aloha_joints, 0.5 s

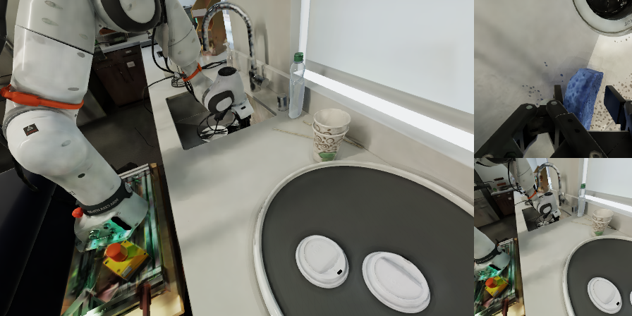R joints 22 40 4 -119 16 175 53, 570 268 -131, 20 19 -96, 68 68 27, 48. Camera 276 -495 435, 20 71 -67, 91 -39 -15
[0.377, 0.691, 0.072, -2.084, 0.287, 3.051, 0.917, 0.54]

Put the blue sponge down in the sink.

[0.357, 0.655, 0.088, -2.120, 0.306, 3.043, 0.893, 0.53]
